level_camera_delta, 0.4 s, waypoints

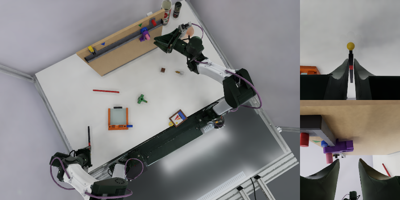R 40 722 391, -85 -1 53, -1 100 -1, 35. L -350 915 -177, 0 100 -1, -99 0 -10, 8. Camera 958, 1 99 12, 100 -1 0

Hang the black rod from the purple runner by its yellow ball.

R500500500500500500500 L499491499500500501492
